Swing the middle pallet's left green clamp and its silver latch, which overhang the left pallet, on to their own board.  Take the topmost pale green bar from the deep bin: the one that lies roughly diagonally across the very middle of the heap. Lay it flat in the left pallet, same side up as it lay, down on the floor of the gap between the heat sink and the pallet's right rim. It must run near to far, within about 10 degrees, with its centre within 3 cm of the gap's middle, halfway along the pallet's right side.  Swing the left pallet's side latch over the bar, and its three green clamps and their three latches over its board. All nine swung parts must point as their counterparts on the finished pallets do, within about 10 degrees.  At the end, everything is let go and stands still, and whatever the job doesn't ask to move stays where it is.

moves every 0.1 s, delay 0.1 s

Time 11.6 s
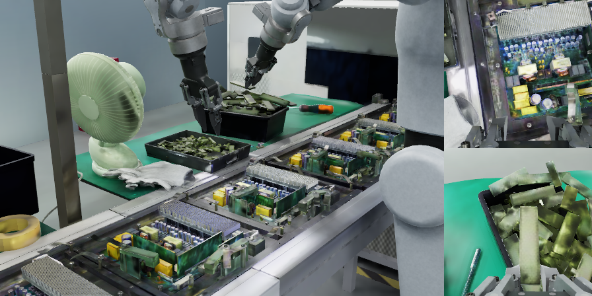C518 R519571611469577556578486561022e619472597 L494575505522596518565500424043e497439430

R503504472499489500490
R503504472499488500490
R502505466498485499490
R503505472498488499490
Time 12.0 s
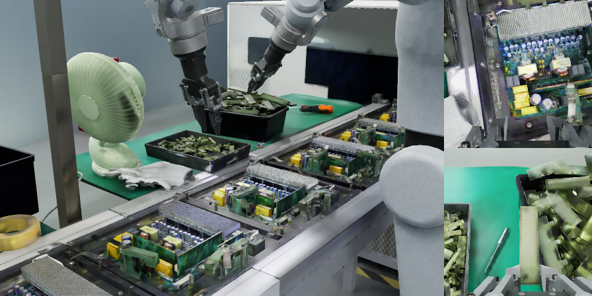C518 R520573599460578548564487575022e623471597 L494575505522596518565500424043e497439430

R503503473499488500490
R503504468499486499490
R504504472499489499490
R503504472499488499490
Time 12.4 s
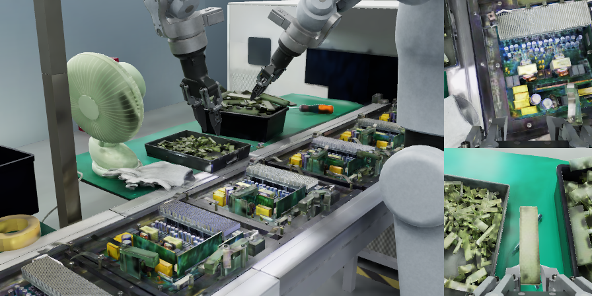C518 R520574587453579539550488586022e626471598 L494575505522596518565500424043e497439430

R503505467498485499490
R503504473498489499490
R502504474499489500490
R501504467499485500490
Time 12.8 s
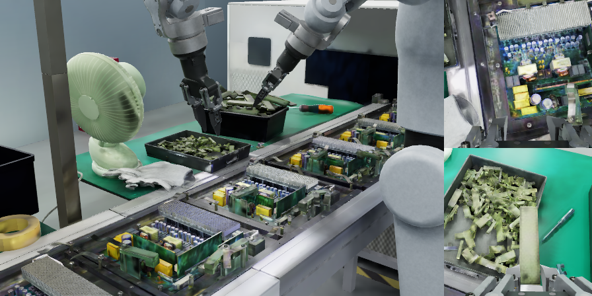C518 R521576576447580529534489593022e627470598 L494575505522596518565500424043e497439430

R503504474498488499490
R501503476498488499490
R499504471499484499490
R498506464498482499490
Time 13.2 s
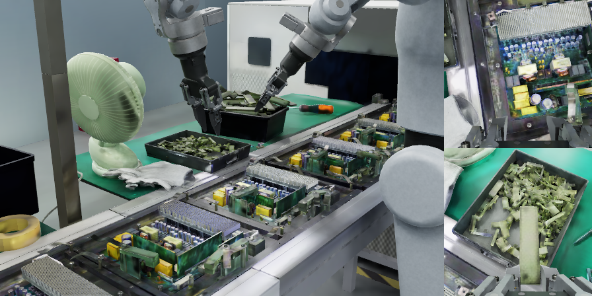C518 R521577565443581516515491598022e627470598 L494575505522596518565500424043e497439430

R496506462498481499490
R494506463499483499490
R493506465499485499490
R494505472499488499490
